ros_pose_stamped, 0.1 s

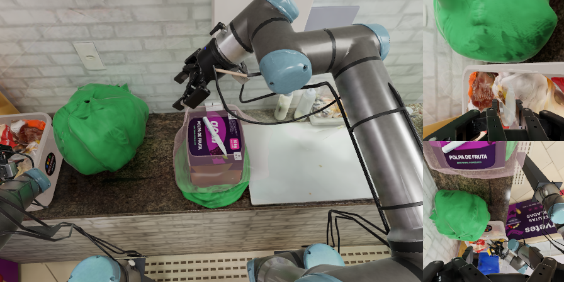R 364 67 527, 0 71 -71, -100 0 0, 88. L 405 672 211, 76 4 -64, -64 -4 -77, 30. Camera -91 -1 981, 56 -2 -83, -5 -100 0
right_pose: {position: {x: 0.3643, y: 0.0673, z: 0.5268}, orientation: {x: -0.653, y: 0.654, z: 0.271, w: 0.269}}
right_gripper: {position: 0.0876}
left_pose: {position: {x: 0.4046, y: 0.6720, z: 0.2105}, orientation: {x: -0.659, y: 0.622, z: -0.291, w: 0.306}}
left_gripper: {position: 0.0299}

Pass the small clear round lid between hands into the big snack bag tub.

right_pose: {position: {x: 0.3642, y: 0.0672, z: 0.5267}, orientation: {x: -0.653, y: 0.655, z: 0.270, w: 0.268}}
left_pose: {position: {x: 0.3889, y: 0.6706, z: 0.2175}, orientation: {x: -0.659, y: 0.622, z: -0.290, w: 0.306}}
left_gripper: {position: 0.0302}
